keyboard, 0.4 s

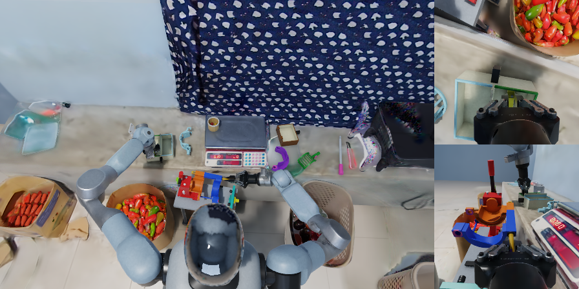R 49 1286 568, -92 36 16, 15 -5 99, 11. L -361 1304 733, -6 97 24, -96 1 -28, 15. Camera 1334, 0 85 52, 100 0 0

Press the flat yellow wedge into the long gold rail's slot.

R> x11 L> r14 s1 x15
